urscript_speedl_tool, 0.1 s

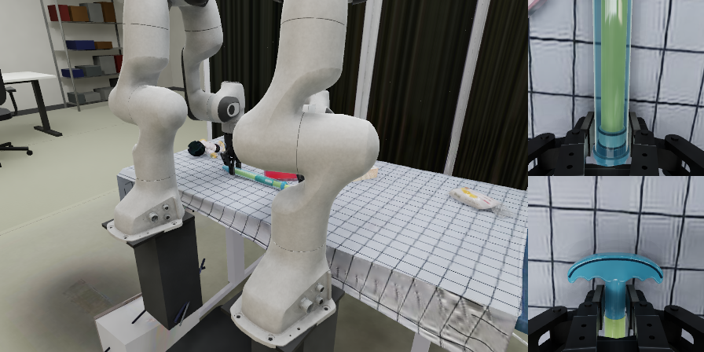R 149 487 1020, -1 100 1, -61 0 -80, 18. L -114 494 1226, 0 100 -1, -61 0 -79, 27. Camera 520, 0 39 92, 100 0 0

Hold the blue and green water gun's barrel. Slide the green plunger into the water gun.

speedl(in_tool([-0.028, -0.001, 0.000, 0.00, 0.00, 0.00]), a=5) # right
rq_move(255) # right
speedl(in_tool([-0.002, 0.001, -0.003, 0.00, 0.00, 0.00]), a=5) # left
rq_move(254) # left
